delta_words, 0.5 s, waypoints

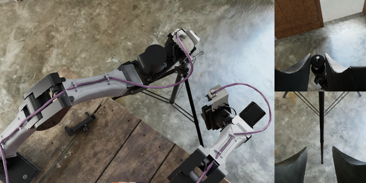R 255 1191 309, -38 64 67, 87 2 48, 45. L 170 923 474, 74 -1 67, 66 16 -73, 25. Camera 1143, 0 95 31, 100 0 0

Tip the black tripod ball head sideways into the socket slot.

R right 0 tipaway 0 open 1 L left 20 down 24 away 16 tipnear 30 ccw 1 tipright 24 close 25
